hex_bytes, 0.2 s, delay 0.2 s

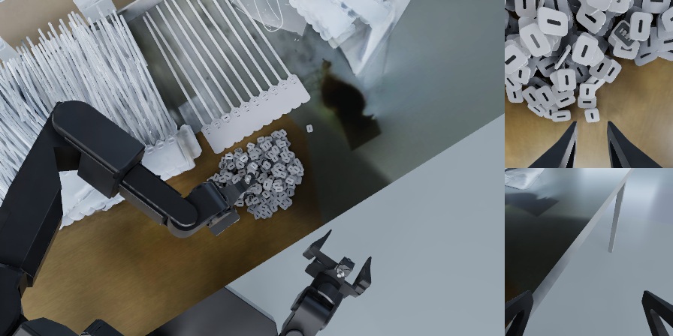R 209 1159 41, 53 37 76, 82 1 -57, 99. L -75 1168 124, 4 100 3, 59 0 -81, 27. Camera 1191, 0 98 19, 100 0 0

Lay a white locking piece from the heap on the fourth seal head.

80080080080080080002980D80681E800800800B8F
